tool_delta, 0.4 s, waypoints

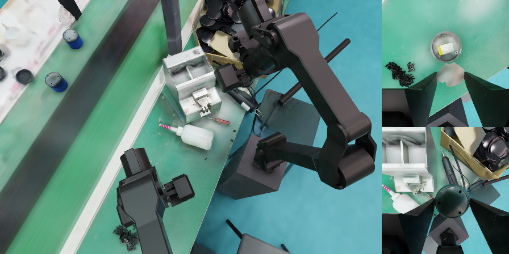R 142 585 341, -10 97 22, 91 0 41, 54. L -85 698 18, 2 100 -3, 92 -1 40, 40. Camera 783, 0 95 32, 100 0 0

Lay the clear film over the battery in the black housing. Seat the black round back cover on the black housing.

R496500498500500499495 L508498502500500500496
